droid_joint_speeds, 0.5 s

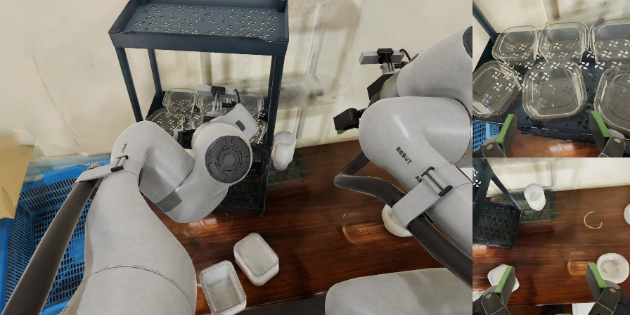R joints -3 -62 -8 -160 -2 127 -5, 355 -363 413, 50 2 -87, -1 -100 -3, 90. L joints 25 -42 -68 -145 3 164 -40, 453 -34 351, 78 4 -62, -9 -98 -17, 91. Camera -117 -2 925, 64 -12 -76, -18 -98 0

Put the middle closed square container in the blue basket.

[0.00, 0.00, 0.00, 0.00, 0.00, 0.00, 0.00, 0.01, 0.03, 0.00, -0.03, 0.02, -0.01, -0.01, 0.00, 0.00]
